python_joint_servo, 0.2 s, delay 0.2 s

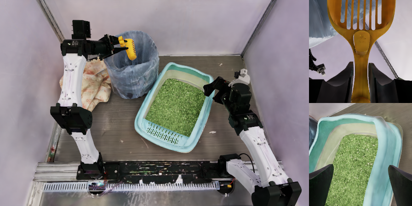R joints 7 52 45 -15 2 29, 320 -250 249, 93 9 -36, -9 -89 -44, 87. L joints -2 112 129 -64 40 -107, 471 158 378, 53 -66 -54, 81 21 54, 21. Camera -154 28 978, 49 0 -87, -1 -100 0
right.servo_j([0.124, 0.899, 0.792, -0.270, 0.038, 0.504])
right.gripper.move(0.087)
left.servo_j([-0.032, 1.950, 2.254, -1.112, 0.698, -1.873])
left.gripper.move(0.021)

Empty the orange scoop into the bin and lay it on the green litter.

left.servo_j([-0.224, 1.752, 2.083, -0.799, 0.475, -1.111])
left.gripper.move(0.000)
